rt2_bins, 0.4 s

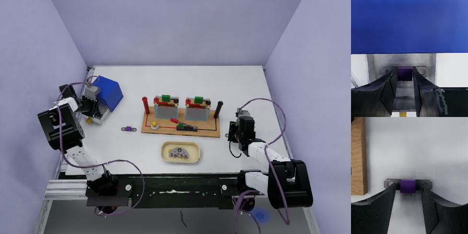R 265 -305 22, 70 -5 -71, -7 -100 0, 40. L 399 436 37, 57 -28 -78, -41 -91 2, 24. Camera -167 9 942, 50 -1 -86, 0 -100 0

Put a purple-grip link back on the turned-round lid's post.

0 128 128 128 128 127 128 138 128 128 143 128 128 128 217
